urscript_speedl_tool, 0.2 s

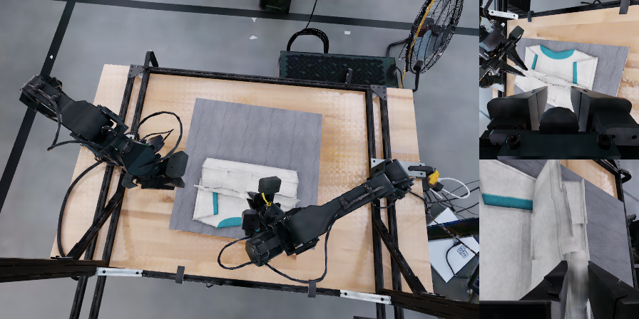R 42 809 167, -48 62 61, 10 -66 75, 12. L -145 713 174, 54 80 -25, -83 55 -3, 27. Camera 1022, 1 95 32, 100 -1 0

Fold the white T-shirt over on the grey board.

speedl(in_tool([-0.003, -0.061, 0.005, -0.06, 0.00, -0.05]), a=5) # right
rq_move(255) # right
speedl(in_tool([0.000, 0.000, 0.000, 0.00, 0.00, 0.00]), a=5) # left
rq_move(166) # left
